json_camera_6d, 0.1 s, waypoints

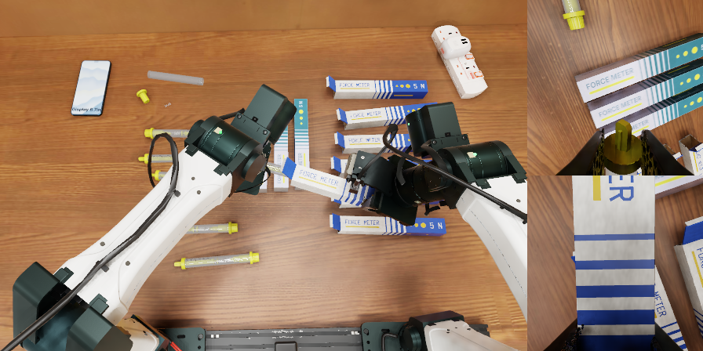R 195 42 674, -32 22 92, 31 -90 32, 32. L -26 -25 683, 3 -1 100, 24 -97 -2, 21. Camera 801, -1 -34 -94
{"right": {"position": [0.195, 0.042, 0.674], "rotation": [-0.898, -0.382, -0.217, 0.305, -0.898, 0.316], "gripper": 0.032}, "left": {"position": [-0.026, -0.025, 0.683], "rotation": [-0.970, -0.242, 0.022, 0.242, -0.970, -0.018], "gripper": 0.021}}

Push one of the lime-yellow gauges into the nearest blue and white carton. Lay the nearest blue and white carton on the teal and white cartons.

{"right": {"position": [0.196, 0.043, 0.674], "rotation": [-0.900, -0.379, -0.217, 0.302, -0.899, 0.318], "gripper": 0.030}, "left": {"position": [0.006, -0.013, 0.693], "rotation": [-0.952, -0.284, 0.110, 0.286, -0.958, -0.004], "gripper": 0.018}}
